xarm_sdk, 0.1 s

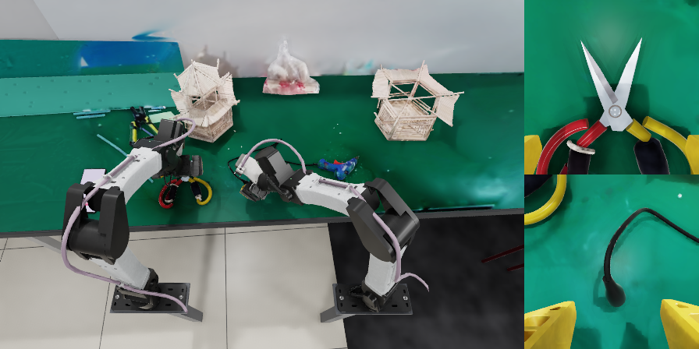R 336 37 69, 41 55 -73, 87 -48 13, 55. L 373 260 70, 34 3 -94, 9 -100 0, 93. Camera -112 -1 929, 48 0 -88, 0 -100 0
right.set_servo_cartesian([335.8, 36.8, 69.0, 170.0, -42.3, 67.6])
right.set_gripper_position(495)
left.set_servo_cartesian([372.5, 259.8, 69.6, 179.8, -19.8, 5.3])
left.set_gripper_position(842)

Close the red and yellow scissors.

right.set_servo_cartesian([327.6, 7.7, 106.6, 172.5, -41.7, 65.6])
right.set_gripper_position(571)
left.set_servo_cartesian([385.2, 260.1, 79.4, 180.2, -21.9, 6.8])
left.set_gripper_position(850)
